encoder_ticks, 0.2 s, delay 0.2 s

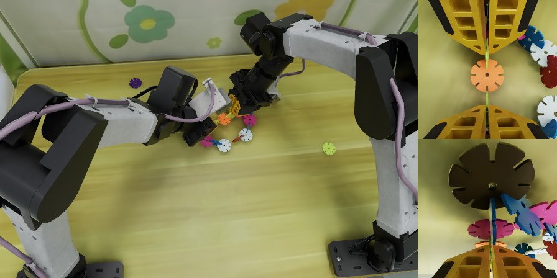R joints 25 130 99 -59 -30 92, 357 -53 38, -21 46 -86, -92 -39 2, 1. L joints -35 109 54 5 21 23, 329 9 37, 29 -63 -72, -91 -42 -1, 1. Camera -54 79 736, 43 -8 -90, -9 -99 4
2329,3531,3174,1380,1710,3091,1,1649,3291,2662,2102,2284,2307,1

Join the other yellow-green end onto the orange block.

2329,3531,3174,1380,1710,3091,0,1646,3296,2671,2099,2283,2303,0
